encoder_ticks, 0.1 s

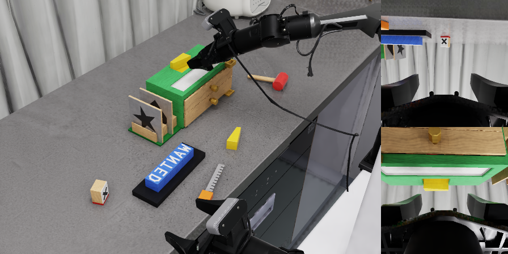R joints 31 100 -81 -39 27 51, 471 -102 165, 82 12 -56, -13 99 2, 77. L joints 0 0 1 7 12 -9, 184 303 105, 99 2 -14, -2 100 -3, 89. Camera -188 752 806, 49 -60 -63, -78 -63 0
2402,3185,1130,1602,2351,2624,77,2045,2045,2065,2133,2181,1942,89

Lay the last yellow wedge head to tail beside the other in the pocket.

2440,3131,1213,1630,2339,2607,85,2045,2045,2065,2133,2181,1942,89
